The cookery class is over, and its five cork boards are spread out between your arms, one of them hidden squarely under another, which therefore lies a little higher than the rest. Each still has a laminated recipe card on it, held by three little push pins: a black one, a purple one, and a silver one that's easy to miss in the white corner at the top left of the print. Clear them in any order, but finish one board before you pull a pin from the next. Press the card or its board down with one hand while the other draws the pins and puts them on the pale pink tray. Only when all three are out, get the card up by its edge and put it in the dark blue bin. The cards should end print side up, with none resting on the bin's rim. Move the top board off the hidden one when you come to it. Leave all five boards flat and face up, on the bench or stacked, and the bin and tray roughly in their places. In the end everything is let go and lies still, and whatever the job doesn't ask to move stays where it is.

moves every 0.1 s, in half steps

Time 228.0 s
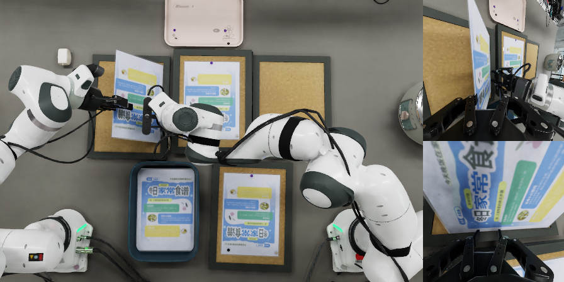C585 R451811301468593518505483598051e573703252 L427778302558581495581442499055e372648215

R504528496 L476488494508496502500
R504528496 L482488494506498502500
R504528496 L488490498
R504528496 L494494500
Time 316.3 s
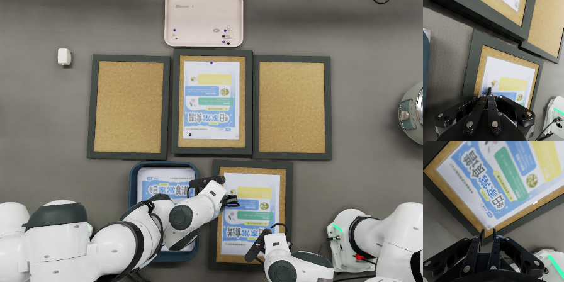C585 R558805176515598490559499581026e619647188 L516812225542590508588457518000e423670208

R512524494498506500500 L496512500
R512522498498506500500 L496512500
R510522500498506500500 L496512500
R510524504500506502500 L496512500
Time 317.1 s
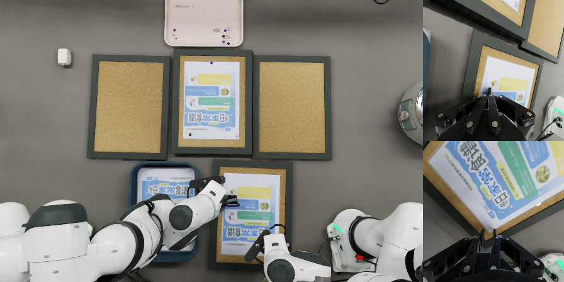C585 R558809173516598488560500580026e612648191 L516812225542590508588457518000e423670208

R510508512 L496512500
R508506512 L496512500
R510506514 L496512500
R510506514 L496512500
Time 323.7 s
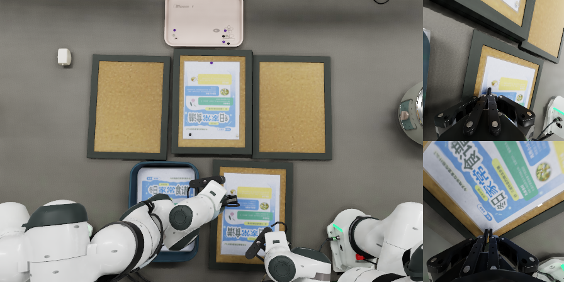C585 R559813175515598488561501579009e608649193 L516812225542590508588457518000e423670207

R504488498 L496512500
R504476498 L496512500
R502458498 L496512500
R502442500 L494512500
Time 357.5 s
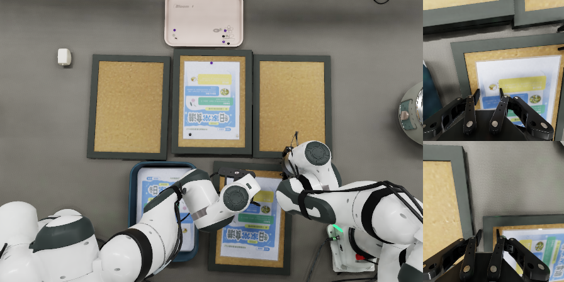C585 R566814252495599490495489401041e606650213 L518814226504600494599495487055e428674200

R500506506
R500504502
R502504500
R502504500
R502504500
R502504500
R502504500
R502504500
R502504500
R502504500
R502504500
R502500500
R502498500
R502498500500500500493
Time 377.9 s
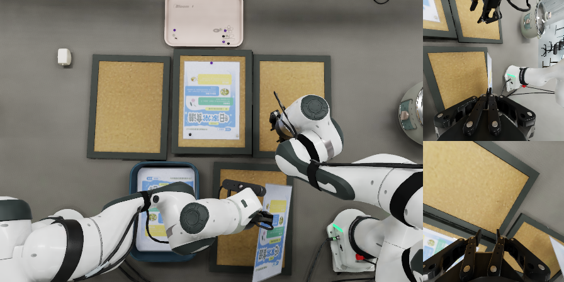C585 R556792283493599492546497412042e613649215 L540759217558581491580442486002e402655211

R477540594504460490500 L472470500500540502498
R478540582502462490500 L476478496500538502498
R474542584502462490500 L476478494500540502498
R470544588502458490500 L478476494498542500499
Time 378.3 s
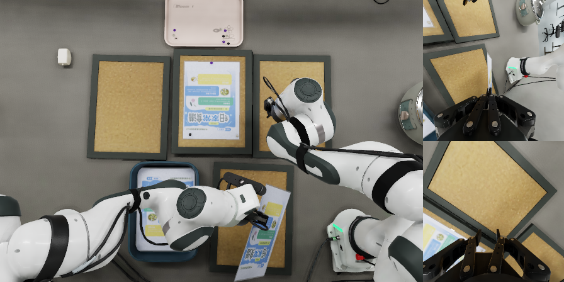C585 R553792294494600494560499420042e606652219 L536757216554582482577443473002e398653212

R472544580502462490500 L482474494498538500499
R470546584502462490500 L482474496498540500499
R468548588500460492500 L480474496498542500499
R470548578500462492500 L484476496498538498498
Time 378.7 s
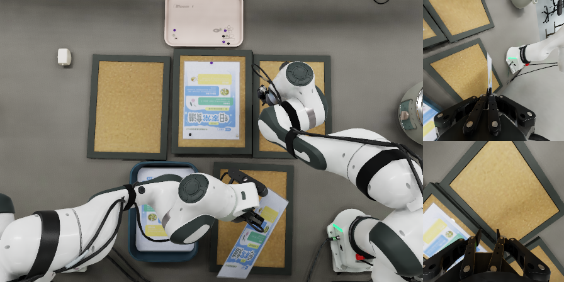C585 R549792307496600496576500435042e599657225 L532756215548583471570444456002e396653213

R468550582500462492500 L482476496498538498498
R466552586500460492500 L480476496498540498498
R466552576500462492500 L482478496498538498498
R466554582500460494500 L482476498498540498499
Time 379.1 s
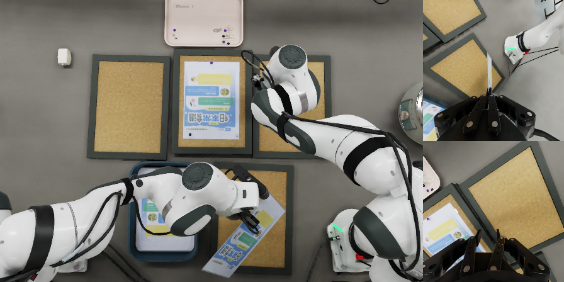C585 R546792319497600498586501450042e594662231 L528755214542583462561444444002e395653214

R464556584500458494500 L480476498498542498498
R466556576500462494500 L484478500498538498498
R464556580500462494500 L482480504498540498499
R462558584500460492500 L480484506498542498498
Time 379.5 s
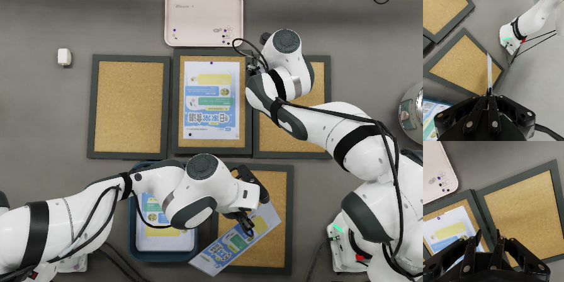C585 R542791331497600499594503467042e590668238 L524753212534582455549443434002e394653215

R466558576498462492500 L484488508498538500498
R466562578498462492500 L484490510500540500499
R468566574500462492500 L486492510498542500499
R470566568500464492500 L488494510498540500499
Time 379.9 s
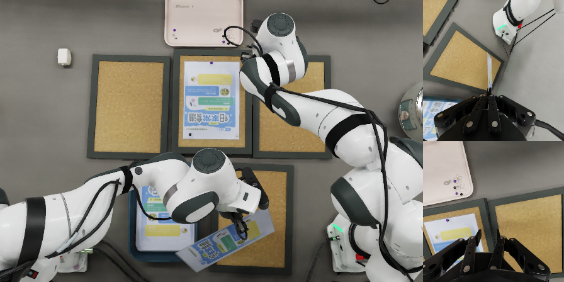C585 R538792343497600500599503483042e588674244 L519752210525583449536444425002e394653217

R474574556500470492500 L490494514498540500499
R478578544498476492500 L490496516498540500499
R482580532498480490500 L492496518498536500498
R484578522498482490500 L496496520498530500499
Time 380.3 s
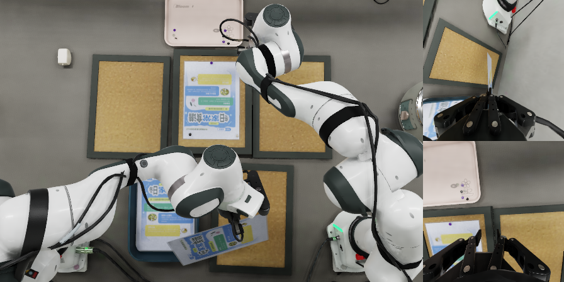C585 R536794350496600501600504493042e587680249 L516751209515583446522444420002e396655220

R488578514498486490500 L496496520498528498499
R490578506498490492500 L496496520498526500499
R494578502498492492500 L494496518498528500498
R496578498498492492500 L494496518498528500499
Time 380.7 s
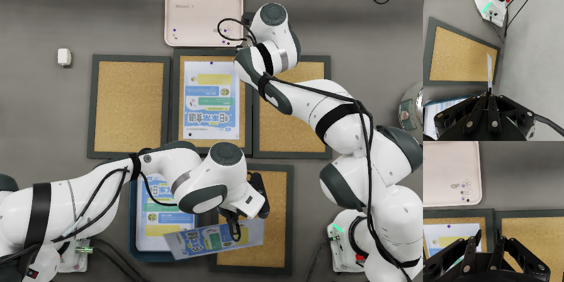C585 R535797351497600501600503496042e586683251 L514751209509582444513443419002e397656222

R496572498498492492500 L496496518498526500499
R494568498498494492500 L498496518498524500499
R492564498498494492500 L504498518500516500499
R492562498498494492500 L508498518500512500499
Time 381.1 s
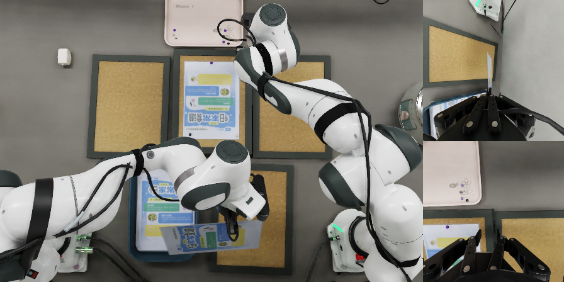C585 R535798352497600501600503496042e585685252 L512751209504582443506443418002e398657223

R494562496498494492500 L510500518500508500499
R496562496498494492500 L508500518500506500499
R498558496498494492500 L508500520
R500548498498496494500 L508500516
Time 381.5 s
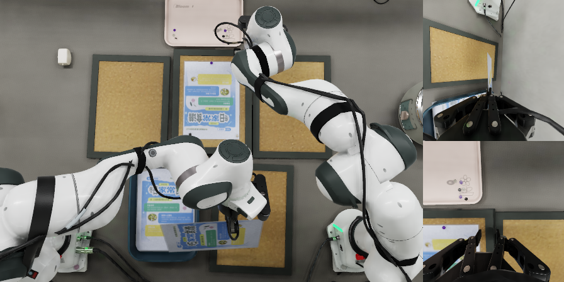C585 R534803351499600500600501499042e584687253 L513751210503583444504443418002e399658225

R502532500 L508498510
R504512502 L504498506
R504498502
R502490500
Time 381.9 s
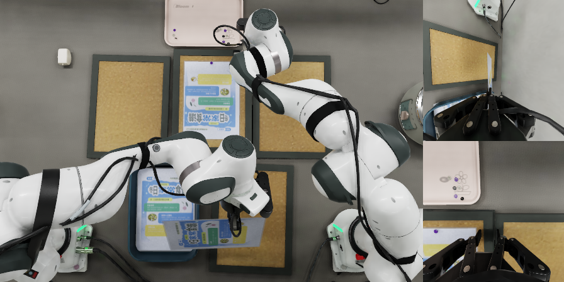C585 R534807352500600499600500499042e583690254 L514751211503582442503442418002e400659227

R500490496 L496498500
R500492494 L496498498
R502494492 L496500500
R502494492 L494500500
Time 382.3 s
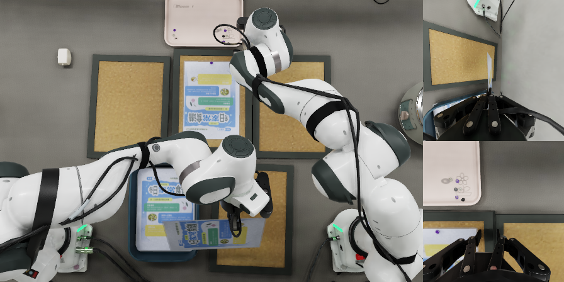C585 R534806352500600500600500499042e583690254 L514750211503582442503442419002e400659227

R502494492 L494500500
R502496492 L494500500
R504498490 L494500500
R504500492 L494500500
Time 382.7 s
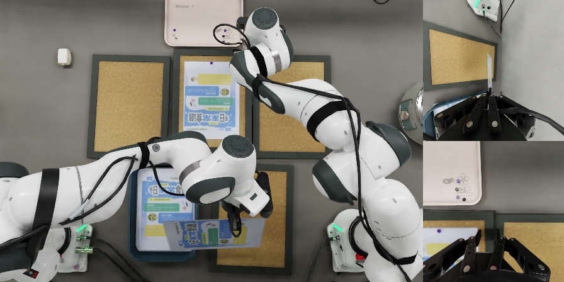C585 R534805352500600500600500499042e583690254 L514750211503582442503442419002e400659227

R504500492 L494500500
R502500496 L494500500
L494500500
L496502500
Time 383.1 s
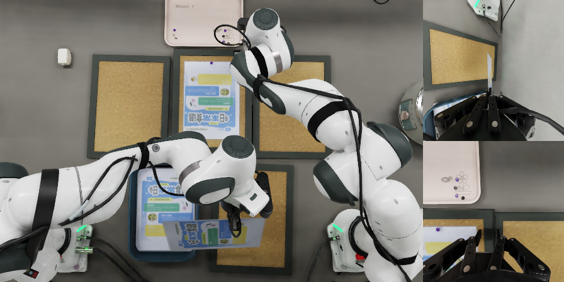C585 R534805351500600499600500499042e584689254 L514750211503582442503442418002e400659227

L496502500
hold
hold
hold
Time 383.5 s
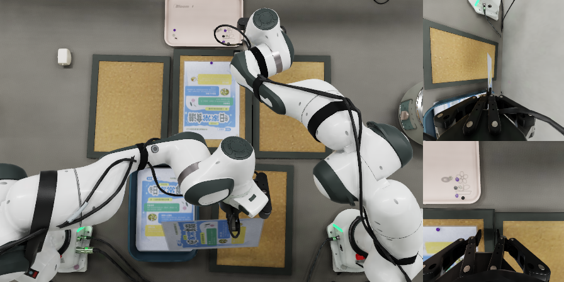C585 R534805351500600499600500499042e584689254 L513751211502582443503443418002e399659226

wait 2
L498500500500504498499
L494500498500510498499
L478500496500522498498
L462502494500536500499
L450500492500548500499
L446498492500556498499
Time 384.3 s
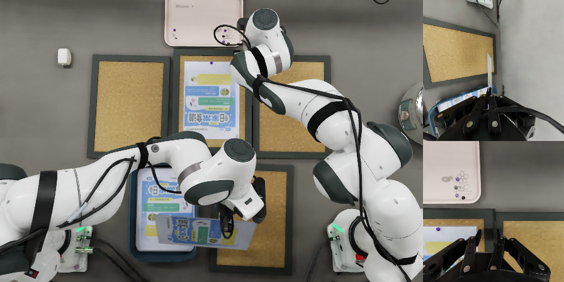C585 R534805351500600499600500499042e584689254 L506752210493582444492443418002e399659226

L448494490498558498499
L452492488498560496499
L454494488498560498499
L454494488498562498498
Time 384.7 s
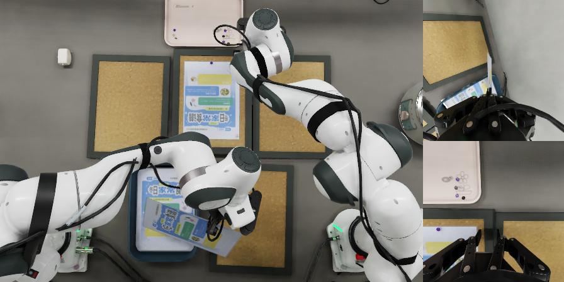C585 R534805351500600499600500499042e584689254 L496752209477583448470444423002e400658226

L454496488496562498499
L456496488496562498498
L456496490496562498499
L456496490496562498499
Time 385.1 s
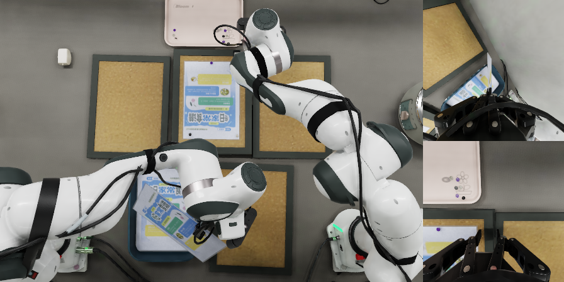C585 R534805351500600499600500499042e584689254 L487752207463582457449443435002e400658224

L454496490496562498499
L452496492496562498499
L448498492498562498499
L444500492498562498499
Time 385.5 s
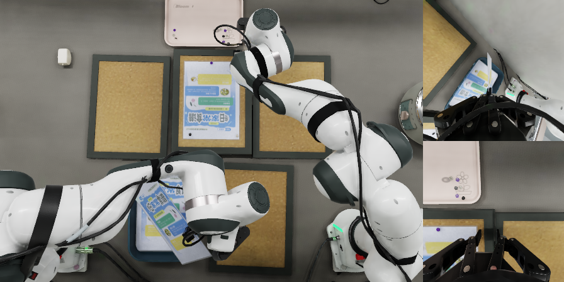C585 R534805351500600499600500499042e584689254 L480752205452581468433442453002e401658222

L440500492500562498499
L438500492500562498499
L440500494500560498499
L444498498500556498499
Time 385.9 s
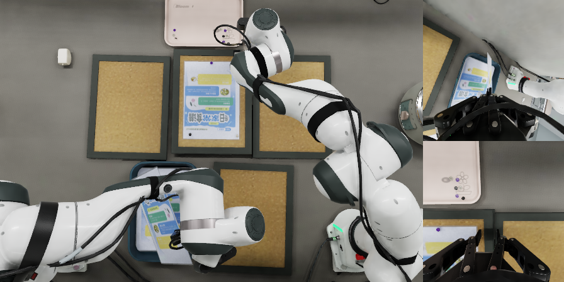C585 R534805351500600499600500499042e584689254 L471752203445581481423442473002e398655217

L454498500502548498499
L462498502502540498499
L470498504500536498499
L476500504500532498499
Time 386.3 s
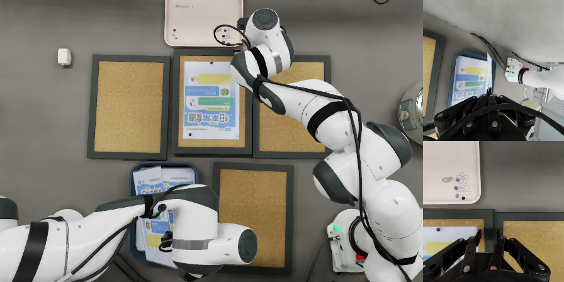C585 R534805351500600499600500499042e584689254 L465752203442581491420442486002e395652211

L482500504500530498498
L488500504498524496499
L490504504498524496499
L492508504498522496498
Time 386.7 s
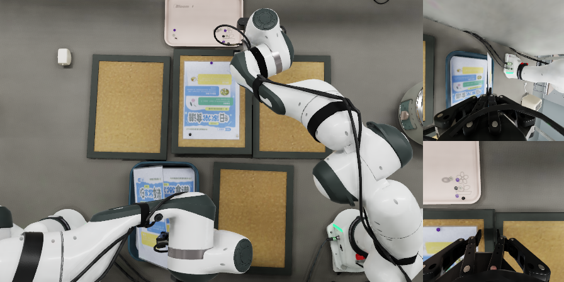C585 R534805351500600499600500499042e584689254 L462753202441581496420441493002e394651208

L498508504498518496499
L504506504500514494499
L510502506498512494499
L512500506498512494499
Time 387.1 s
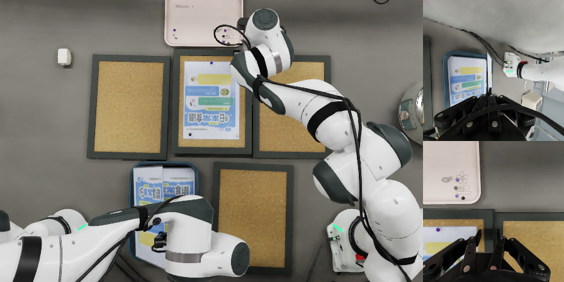C585 R534805351500600499600500499042e584689254 L460754202440580498420440495002e393651207

L512500506498512494499
L512500506498510494499
L510498504500508496499
L506498502
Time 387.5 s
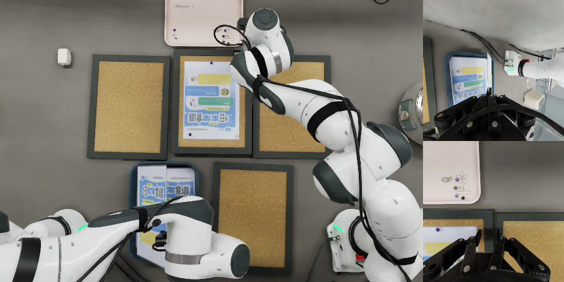C585 R534805351500600499600500499042e584689254 L462754203442581500419442499002e393650206

hold
hold
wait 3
L500512498
L498524498
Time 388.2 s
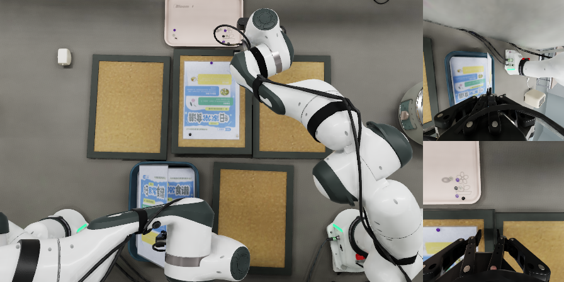C585 R534805351500600499600500499042e584689254 L462754203443582501418443500002e392650206

L496546496
L492564492
L492576490
L492584486
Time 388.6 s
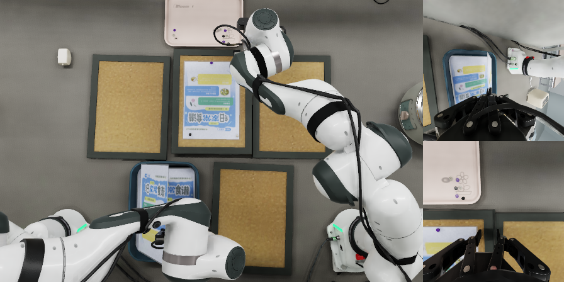C585 R534805351500600499600500499042e583689254 L461761204444583503417444501002e393651207

L494580484496494502499
L496576482496494504499
L494560482496494504499
L494548484498494504499
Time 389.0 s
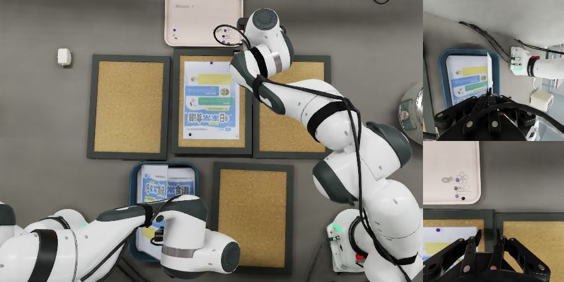C585 R534805351500600499600500499042e583689254 L459770203444583502417444501002e395652209

L492538484498494504499
L492532486500494504498
L492528486
L494526486
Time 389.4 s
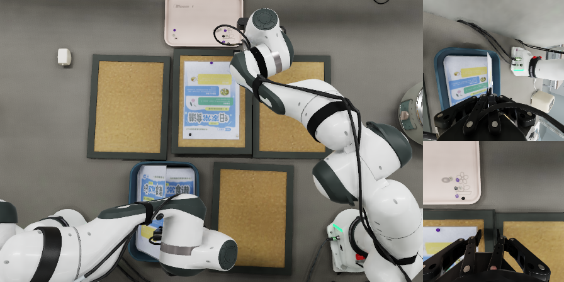C585 R534805351500600499600500499042e583689254 L457773203443582501418443501002e395652210

L496522486
L498518488
L500514488500496502539
L502514488500496502539
